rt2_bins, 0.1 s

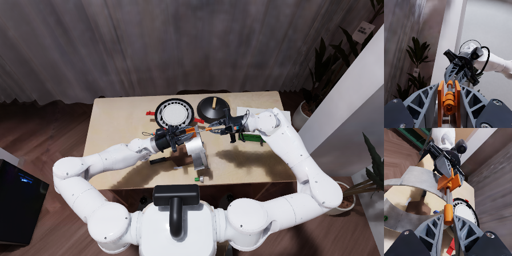R 422 -139 310, 14 84 -53, 79 23 58, 12. L 407 -44 307, 20 -93 30, -97 -15 18, 25. Camera -100 -43 1224, 50 -1 -87, -3 -100 -1

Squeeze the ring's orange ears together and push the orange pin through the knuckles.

0 128 130 128 128 128 128 255 128 128 128 128 128 128 255
